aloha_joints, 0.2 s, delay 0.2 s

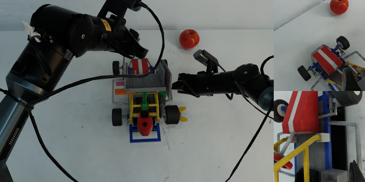R joints 6 120 -85 57 43 -26, 482 -112 91, 36 62 -70, 2 -76 -65, 22. L joints -27 111 -124 -3 60 9, 469 36 317, 61 -39 -69, -59 -81 -7, 26. Camera 97 23 684, 53 0 -85, -1 -100 0
[-0.476, 1.935, -2.171, -0.056, 1.048, 0.152, 0.26, 0.109, 2.086, -1.487, 1.003, 0.748, -0.455, 0.22]

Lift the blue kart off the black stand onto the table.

[-0.297, 2.003, -2.213, -0.374, 1.071, 0.089, 0.27, 0.140, 2.054, -1.475, 0.876, 0.706, -0.351, 0.22]
